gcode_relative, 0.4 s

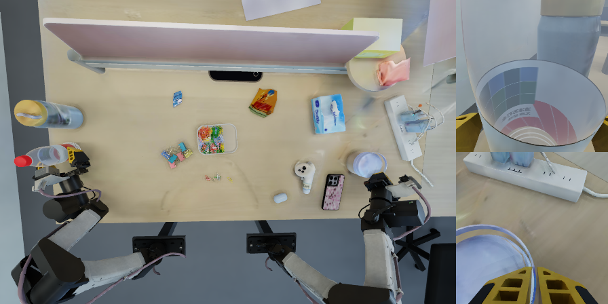R 304 -621 94, 56 -56 -61, -71 -70 0, 3. L 382 536 83, 92 38 -7, 38 -92 1, 84. Camera 459 1 762, -10 -6 -99, 1 -100 6

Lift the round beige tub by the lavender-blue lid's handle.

T1 G91 G1 X-5.0 Y2.3 Z41.6 A0.7 B0.5 C0.3 S0.0
T2 G91 G1 X-27.0 Y-10.4 Z5.9 A-0.9 B1.5 C0.1 S85.1
